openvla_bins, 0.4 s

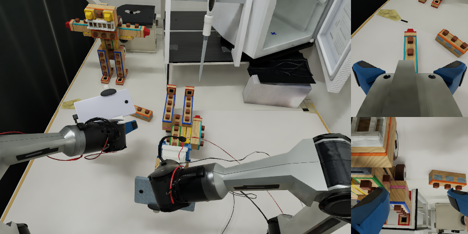R -2 90 708, 4 -7 100, -99 -12 4, 53. L -217 45 785, -32 -5 95, 91 -30 29, 52. Camera 705, 5 -66 -75

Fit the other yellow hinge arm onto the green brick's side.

128 131 139 128 128 128 95 126 131 138 128 128 128 95
